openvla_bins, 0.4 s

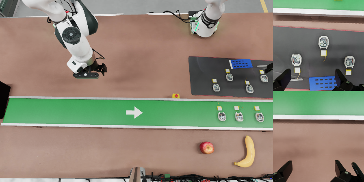R -235 -96 943, 2 33 94, -100 2 1, 89. L 796 -111 950, -2 34 94, -100 1 -2, 90. Camera 1055, -2 -33 -94

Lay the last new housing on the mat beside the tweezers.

128 128 128 128 128 128 255 91 122 77 128 128 129 255
